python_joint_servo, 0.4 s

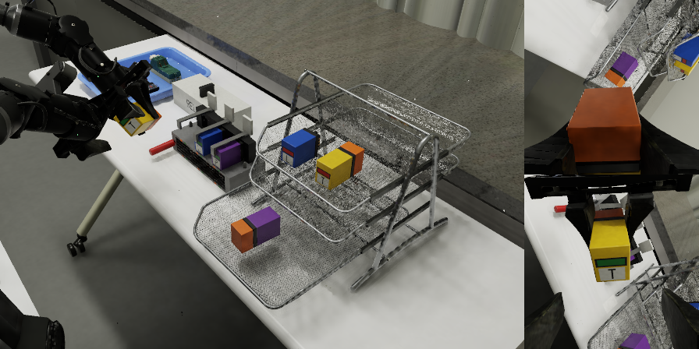R joints 62 72 -53 -58 39 19, 270 -53 236, 77 30 -56, 63 -37 68, 79. L joints -23 99 -68 -66 44 -27, 341 -3 197, 24 -77 -59, 60 -36 72, 36. Camera 4 -789 704, 49 63 -61, 79 -61 1
right.servo_j([1.075, 1.265, -0.923, -1.005, 0.676, 0.338])
right.gripper.move(0.079)
left.servo_j([-0.405, 1.735, -1.189, -1.152, 0.762, -0.473])
left.gripper.move(0.036)

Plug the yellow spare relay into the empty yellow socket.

right.servo_j([1.079, 1.277, -0.921, -1.076, 0.637, 0.347])
right.gripper.move(0.080)
left.gripper.move(0.020)
